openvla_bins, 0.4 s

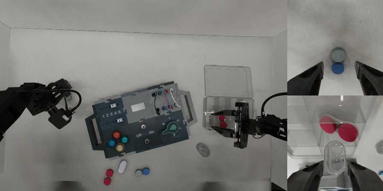R 270 97 571, -59 -1 81, -5 100 -3, 39. L -314 6 577, -3 3 100, -81 59 -4, 49. Camera 631, 2 -3 -100

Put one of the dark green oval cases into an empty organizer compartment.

128 128 127 129 128 128 192 128 128 128 128 128 128 184
